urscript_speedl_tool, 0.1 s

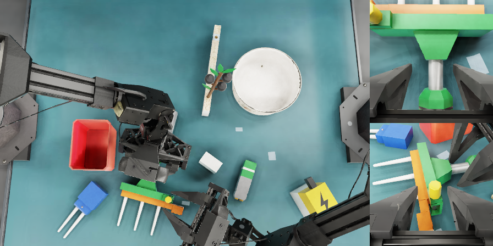R -27 724 -29, -84 35 42, 45 0 89, 35. L -75 767 48, -15 84 -52, -97 -1 26, 47. Camera 791, 0 98 20, 100 0 0

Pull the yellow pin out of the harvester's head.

speedl(in_tool([0.000, 0.000, 0.000, 0.03, -0.05, 0.01]), a=5) # right
rq_move(171) # right
speedl(in_tool([0.001, 0.006, -0.006, 0.03, 0.00, 0.05]), a=5) # left
rq_move(151) # left
